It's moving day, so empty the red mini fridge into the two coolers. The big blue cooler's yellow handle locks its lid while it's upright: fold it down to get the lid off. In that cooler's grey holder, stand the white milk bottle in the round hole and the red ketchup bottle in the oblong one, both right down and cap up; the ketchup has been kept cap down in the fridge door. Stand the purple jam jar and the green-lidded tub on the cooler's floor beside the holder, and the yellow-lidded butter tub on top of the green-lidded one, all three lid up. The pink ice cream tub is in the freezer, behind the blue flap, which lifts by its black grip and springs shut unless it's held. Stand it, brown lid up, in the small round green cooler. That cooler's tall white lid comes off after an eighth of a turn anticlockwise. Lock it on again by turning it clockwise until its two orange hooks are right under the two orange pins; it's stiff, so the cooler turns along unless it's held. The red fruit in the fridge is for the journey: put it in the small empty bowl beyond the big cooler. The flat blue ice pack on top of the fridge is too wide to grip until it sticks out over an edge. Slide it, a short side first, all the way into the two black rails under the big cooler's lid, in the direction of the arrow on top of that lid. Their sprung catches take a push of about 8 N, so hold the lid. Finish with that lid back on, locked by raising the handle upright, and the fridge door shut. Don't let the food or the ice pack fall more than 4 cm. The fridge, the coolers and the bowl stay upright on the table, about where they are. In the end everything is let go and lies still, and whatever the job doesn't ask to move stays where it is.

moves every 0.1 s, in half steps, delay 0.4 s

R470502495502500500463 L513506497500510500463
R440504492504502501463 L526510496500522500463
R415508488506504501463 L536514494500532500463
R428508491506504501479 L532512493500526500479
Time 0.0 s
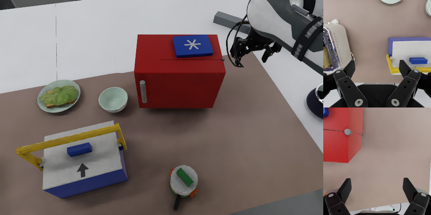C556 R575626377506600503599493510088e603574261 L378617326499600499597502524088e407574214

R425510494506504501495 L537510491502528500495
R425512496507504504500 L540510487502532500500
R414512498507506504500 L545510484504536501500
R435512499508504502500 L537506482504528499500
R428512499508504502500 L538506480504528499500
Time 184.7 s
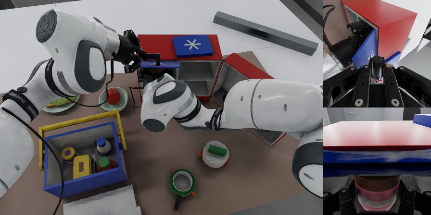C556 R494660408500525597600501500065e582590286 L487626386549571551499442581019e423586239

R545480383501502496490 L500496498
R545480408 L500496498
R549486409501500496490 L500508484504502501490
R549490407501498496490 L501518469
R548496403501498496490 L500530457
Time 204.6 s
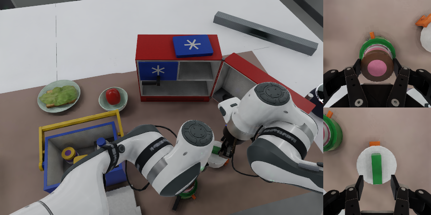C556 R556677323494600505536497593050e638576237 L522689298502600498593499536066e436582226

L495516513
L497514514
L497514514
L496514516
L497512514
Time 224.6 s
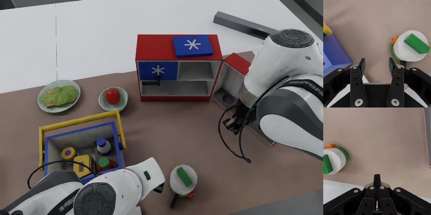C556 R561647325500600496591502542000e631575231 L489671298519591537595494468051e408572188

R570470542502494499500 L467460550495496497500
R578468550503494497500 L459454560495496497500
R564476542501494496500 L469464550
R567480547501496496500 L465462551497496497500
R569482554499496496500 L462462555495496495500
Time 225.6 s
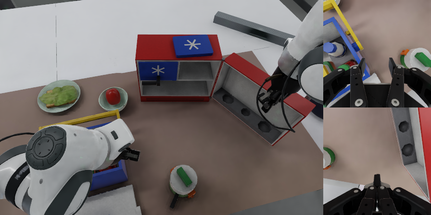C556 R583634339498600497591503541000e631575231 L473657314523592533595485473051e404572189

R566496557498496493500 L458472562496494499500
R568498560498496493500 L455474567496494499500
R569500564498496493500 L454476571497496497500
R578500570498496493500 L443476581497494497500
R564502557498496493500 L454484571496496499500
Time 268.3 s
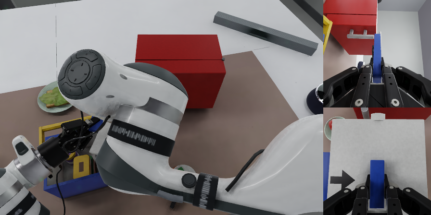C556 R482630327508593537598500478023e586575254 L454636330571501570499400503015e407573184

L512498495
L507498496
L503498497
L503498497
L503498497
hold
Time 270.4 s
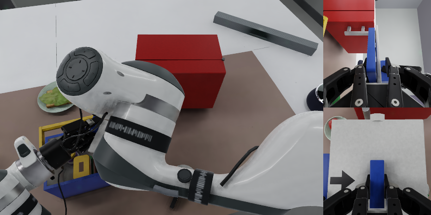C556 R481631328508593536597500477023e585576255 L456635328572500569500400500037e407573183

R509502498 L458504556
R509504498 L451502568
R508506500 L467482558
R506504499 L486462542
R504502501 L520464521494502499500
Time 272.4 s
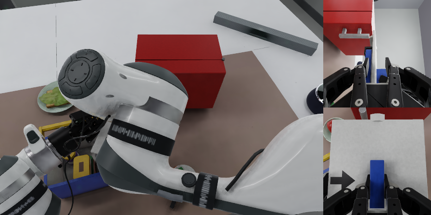C556 R483630328509592537597500477023e586575254 L462632335572501569500400502037e409572189

L534488486
L528488486
L526488486
L526488486
L526488486
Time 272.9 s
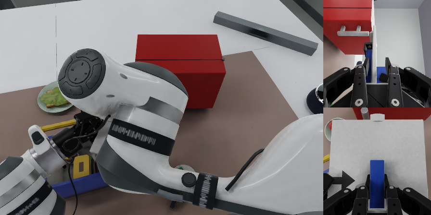C556 R482630328508592537597500477023e586575254 L464632335572501569500400501037e409572189

L526488486
L524486485
R494500501 L522486487
R494500501 L519488488
R492500500 L519488488
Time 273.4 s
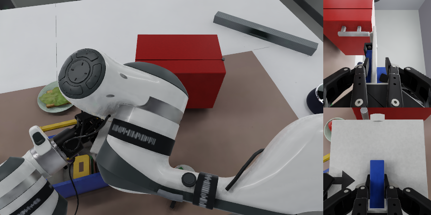C556 R483630328509592537597499477023e586575254 L465632334571502570501400502037e409572188

R492500500 L519488488
R492500500 L519488488
R492500500 L519488488
R492500500 L519488488
R492500500 L519488488
R492500500 L519488488
R492500500 L519488488
R492500500 L519488488
R492500500 L491488496
R492500500 L460488503
R492500500 L460488503
R494502501 L434490511
L410496515
R504504501 L416500515
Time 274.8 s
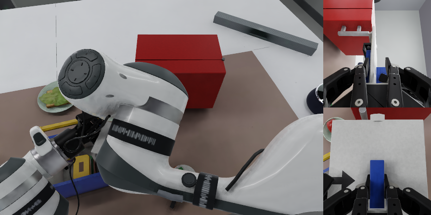C556 R483630328509592537597499477023e586575254 L465632334571502570502400502037e409572188

R494506499497486497490 L409504519499506506500
R484508496497470497490 L407512519500512516500
R475508494495456497490 L410516522502518527500
R473510493493448496490 L413518526502522533500
R475514492493446496490 L423526529503524538500
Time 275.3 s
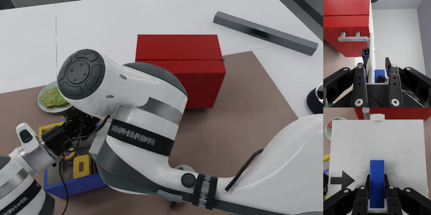C556 R481631328508592537598500479023e586575254 L456630335573501569503400499037e408572188

R476518490495444497490 L428532532503526540500
R476520490494444499490 L432536535501526539500
R477522486494444499490 L430538534500526541500
R475522486494446499490 L430538534500528541500
R475522486496446499490 L428538532502528542500
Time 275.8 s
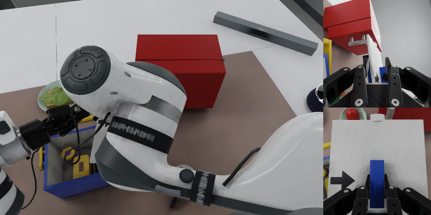C556 R475631327498594534599499511023e585576255 L445630335580515558525404490037e407572190

R471522485496446499490 L427540530502528542500
R468524486496444501490 L425542529502528544500
R466524486496444501490 L425542527502528544506
R464526485496444501490 L426542525504528544506
R463526485495446503490 L426542525503530546506
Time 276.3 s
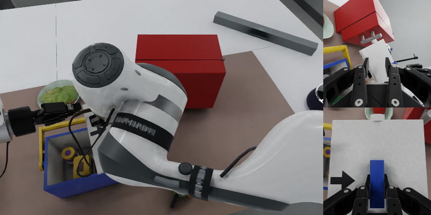C556 R468634325487595528589499545023e585576256 L438632337583534545547415478037e407572197

R459526484495446503490 L424544523501530546500
R455526483495444505490 L424542523501530546500
R452524484495444505490 L423544522499530545500
R446522485494444507490 L423544520499530545500
R442522484494446507490 L425544519499530545500
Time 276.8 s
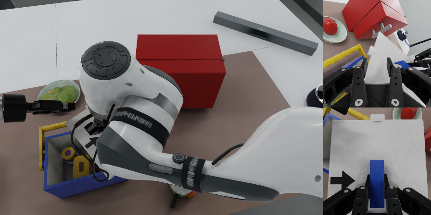C556 R460637323477595519567501574023e584577259 L432635339577554532563432462042e407573204

R440522483494446509490 L427544519499530545500
R438522483494444509490 L429542520499530545500
R436524483494444509490 L430542518497530547500
R434524482494444509490 L432540518497530547500
R431524479491446510490 L432540518497530547500
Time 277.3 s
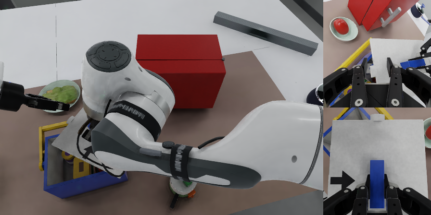C556 R452642321470595508537504593023e580580264 L425637341565573522570454445042e407574210

R429526477489444510490 L432540518497528547500
R432528473489444510490 L437538514494518534500
R433528471490444508490 L444534509492510523500
R445542474490456508490 L447532506490502514500
R457554475490466506490 L448532504489500510500
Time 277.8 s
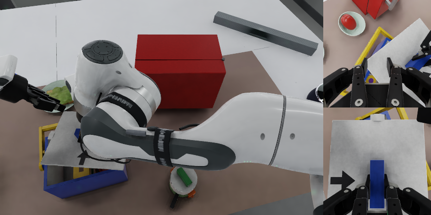C556 R441647319464593495502506600023e574586272 L420639343547587515566477429042e408575214

R473564477491480502490 L450532502490498508500
R483562475492488500490 L450532502490498508500
R490544475494492501490 L456526504490496506500
R490524475496494501490 L468518505493496504500
R494508474 L483508504
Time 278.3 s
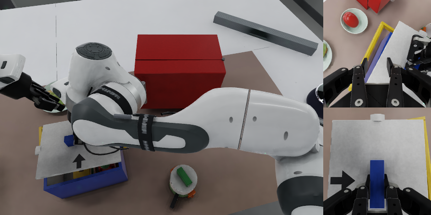C556 R433655319464592483476508597023e567594280 L419640344541590513564481425042e409575217

R496506472 L496500501
R496506474 L500496498
R496506474 L503494497
R496506474 L503496495
R494512482500498500490 L503498495
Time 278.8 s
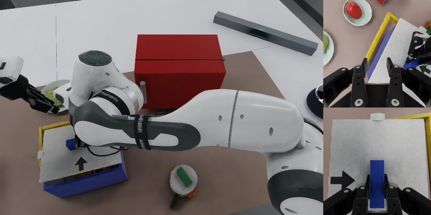C556 R432660319464591481474510596023e566597282 L413644345538592509565480427042e408576220

R495520495 L503498495
R498518501 L503498495
R500522502510500502490 L503498495
R500522500514500503490 L503498495
R505524497517500504490 L503498495
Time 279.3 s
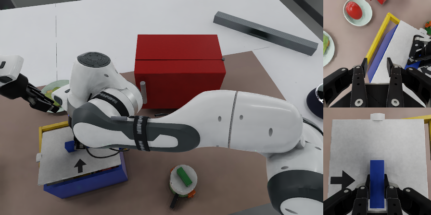C556 R431661317464591480473510596023e565597282 L413643345538592509565480427042e408576221

R514520495518500500490 L503498495
R519516496517500498490 L503500495
R523518499515500496490 L503500495
R524520502514500495490 L503502497
R524518504512502495490 L501502496
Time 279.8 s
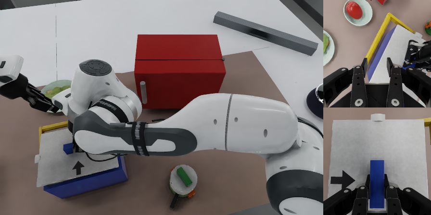C556 R428664316460590483473506596023e565597282 L413643345538592510566480427042e408576220

R524514504510502494490
R523514506508502494490
R523514506508502494490
R523514506508502494490
R523514506508502494490
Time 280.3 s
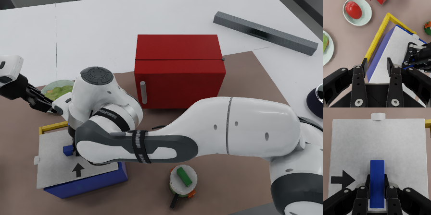C556 R428666316459590486473503596023e566595280 L414643344538592509566480427042e408576220

R523514506508502494490
R521514505506500493490
R517514504505500495490
R512514503
R504510499
hold
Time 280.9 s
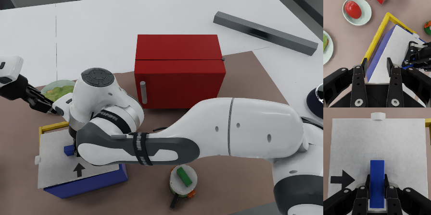C556 R430666316460591488473500596023e567594280 L414643344538592509566480427042e408576220

hold
hold
hold
R500500502499502498527
R500500502499502498527
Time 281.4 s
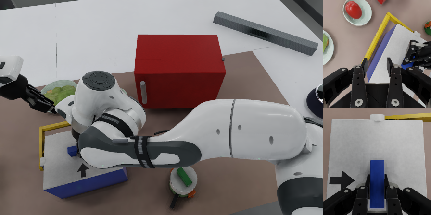C556 R431667316461591489472499596023e567593279 L413643344538592510566480427042e408576220

R500500502499502498527
R499498498498500500518
R494496492498498501506
R492496490
R494496492
R494496492
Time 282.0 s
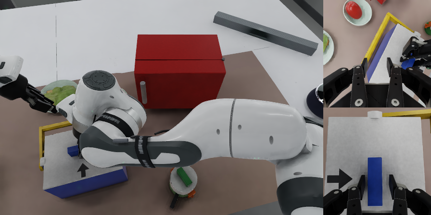C556 R432668317462592490474499596050e567593279 L413643344538592510566480427042e408576220

R495496495
R495496497
R496496499
R496498499
R500468502
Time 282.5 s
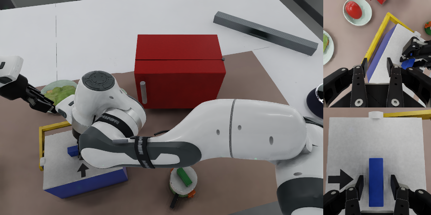C556 R432668317462592490473499596050e567593279 L413643344538592510566480428042e408576220

R502440500498502500500
R502442500
R527442507499508498500 L507508506497510503500
R552450513501516496500 L512514509494520509500
R568458516501520496500 L518518512491528512500
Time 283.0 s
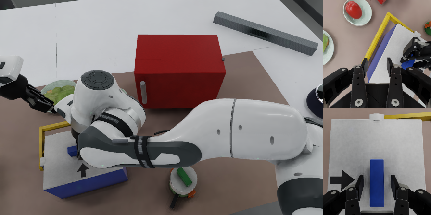C556 R431665316462592490473499596050e568592278 L413643344538592510566480428042e408576220

R590468520501524494500 L520520519487530513500
R604478519502526492500 L519520525487532513500
R615484520504528491500 L515522530484532515500
R595492515504524491500 L512518528487526511500
R597494515504526491500 L510518527487526511500
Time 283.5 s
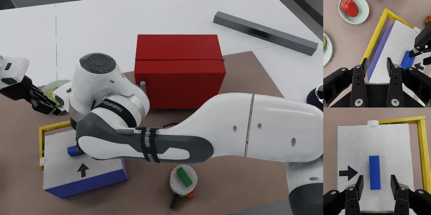C556 R437653319462592492480500598050e572588275 L416645343534594504560482422042e409577222

R599492516504526493500 L510518525487528511500
R606490520504528493500 L513520524487530513500
R592492518504524493500 L511516523489526510500
R595490517504526493500 L511522523489526510500
R597488515504526493500 L511528523487528511500
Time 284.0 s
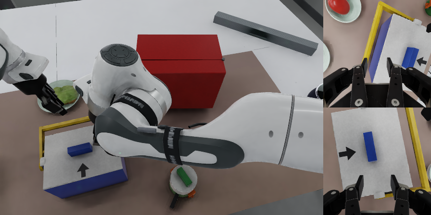C556 R452649323466594498494499600050e581581268 L419648346526596493550480415042e411581231

R604486519504528493500 L511534521485530513500
R591490516503524495500 L511530521487526509500
R593488516503524495500 L509538523490522508500
R597486517503526495500 L505548520490520508500
R601486518503528495500 L504552515490520508500
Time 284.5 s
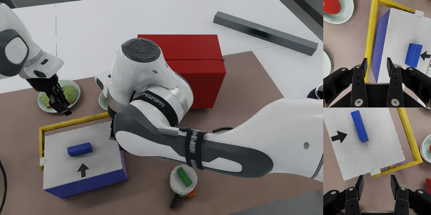C556 R467646327470595504508498600050e588576260 L421652347516597484538479410042e413585239

R587486515505524495500 L503544511490518506500
R580488511505522497500 L502540511493512504500
R572490509503520497500 L500536510493508502500
R566494510503518497500 L498532510496506501500
R557494510502516499500 L496530509498506500500
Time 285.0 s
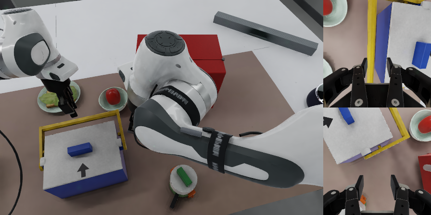C556 R482643331475596510521496598050e593573252 L423661350509597478530476407042e415590245

R550496508502514499500 L498526510498506500500
R544498506502512499500 L496524507498506500500
R538498505502512499500 L497524505
R536498505502512500500 L497524505
R536498505502510499500 L499524506
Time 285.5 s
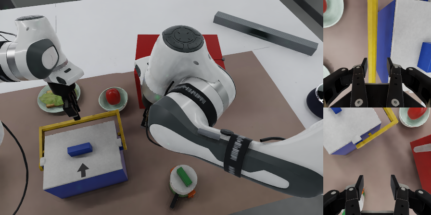C556 R491640333478597513529494595050e596572246 L424665350507597476528475407042e415592248

R536496505502510499500 L499524506
R532498504502508499500 L499522506
R526498504504508501500 L497518503
R522500503504506501500 L497514503
R520502503504506501500 L497512503
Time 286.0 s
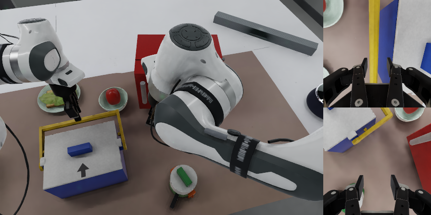C556 R495640333480597513533494594050e598572244 L424668350507597476528475407042e416592248

R518502502 L497510503
R516502504 L497510503
R514500503 L497510503
R507500504 L499508504
L499504504
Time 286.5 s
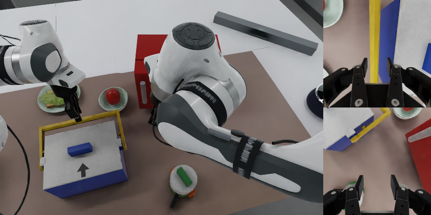C556 R496640333481597514535493594050e598572243 L424669350507597476528475407042e416592248

L499500506
R496500501 L499496506
R496500501 L499496504
R496500501 L499496504
R496500501
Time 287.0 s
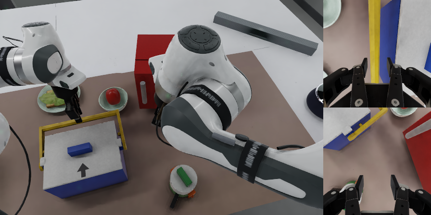C556 R498640334481597516536492593050e599571241 L423671350507597475526474407042e416593249

hold
hold
hold
hold
L499498496
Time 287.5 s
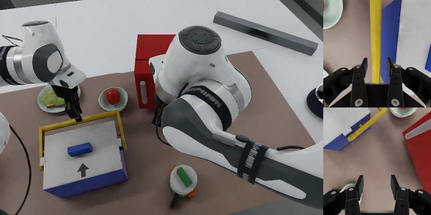C556 R498640334480597516537492593050e599571241 L424670351507597476526475407042e416593249

L499498496
L502518492
L503538488
L504558483
L507570481
L508554483
L508532485
L507512489
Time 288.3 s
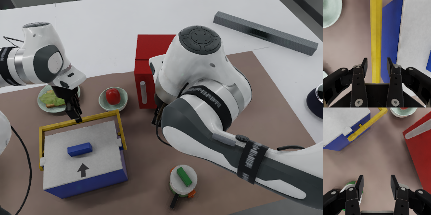C556 R498640334480597516537492593050e599571241 L423673351507596474526473407042e416594250

L506502493
L506500493
L506500493
L506500491502500500460
L504498491502500500460
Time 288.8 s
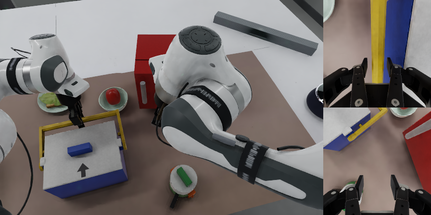C556 R498640334480597516537492593050e599571241 L423680349507596473526473408042e416594249

L502496492502500500460
L499496494502500500474
L499498496500500500478
L499498496498500500478
L499500496498500500478
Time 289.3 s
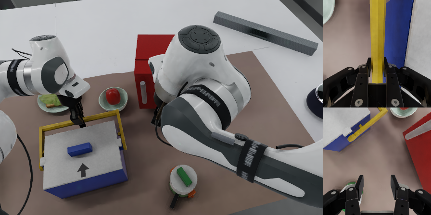C556 R498640334480597516536492593050e599571241 L424680349507597475526474407022e416593249

L499500496
L499500496
L499500496
L499500496
L500476490503500503490
L501452486511500505490
L503428478517500506490
L507410471521500507490
L509400461523498506490
L511400453523496506490
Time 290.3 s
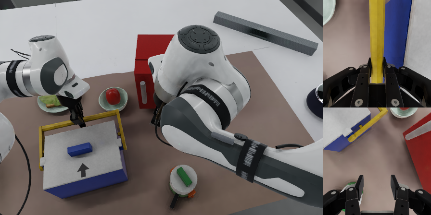C556 R498640334480597516536492593050e599571242 L424679349506597477526476406023e416590245

L515408446523496506490
L517418440523494506490
L518428434523494506490
L519436430523494506490
L520442425523494506490
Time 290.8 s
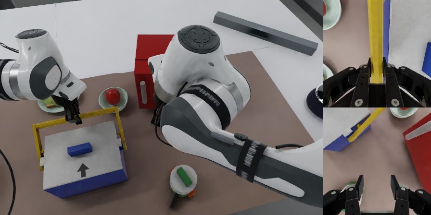C556 R498640334480597516536492593050e599571242 L425665345503599490525490404022e415582233

L522446417521494505490
L523452413519494505490
L523460415516494504490
L521470423514494503490
L517480440508494502490
